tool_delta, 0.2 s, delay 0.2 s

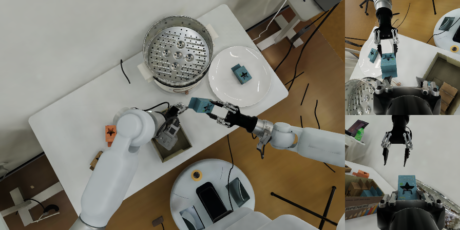R 140 843 142, -92 6 39, 31 -51 80, 47. L 33 801 105, 46 86 24, -47 46 -75, 68. Camera 1059, -1 99 13, 100 1 0

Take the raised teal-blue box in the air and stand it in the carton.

R500500500500500500496 L508459505512513484501
